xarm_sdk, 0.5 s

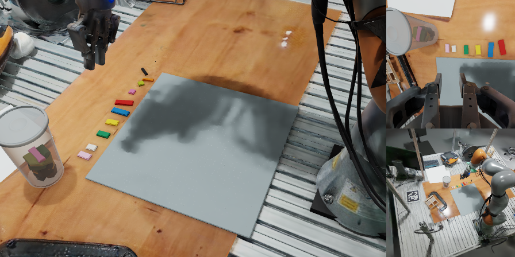R 581 80 219, 2 36 -93, 2 -93 -35, 32. Camera 67 565 739, 35 -57 -74, -89 -46 -6
arm.set_servo_cartesian([581.5, 79.8, 218.7, -159.2, -1.5, 0.4])
arm.set_gripper_position(307)

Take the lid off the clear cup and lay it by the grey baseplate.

arm.set_servo_cartesian([648.1, 156.2, 184.8, -137.1, -0.3, 0.3])
arm.set_gripper_position(310)
